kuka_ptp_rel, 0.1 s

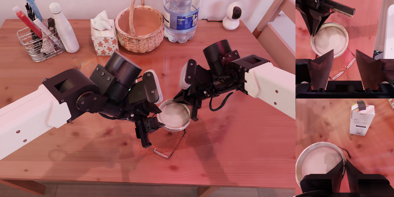R joints 21 95 70 -36 -33 -46, 332 -74 160, 16 63 -76, 97 -25 0, 5. L joints -47 87 80 -47 17 28, 239 -14 228, 12 -62 -77, -98 -19 0, 37. Camera -2 5 713, 53 1 -85, -2 -100 -3

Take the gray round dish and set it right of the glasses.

R: PTP_REL {A1 -0.80, A2 -0.35, A3 -0.36, A4 -0.26, A5 0.02, A6 -0.21}
R: GRIP(0.0)
L: PTP_REL {A1 0.21, A2 -0.50, A3 0.39, A4 -0.69, A5 0.15, A6 0.18}
L: GRIP(37.7)
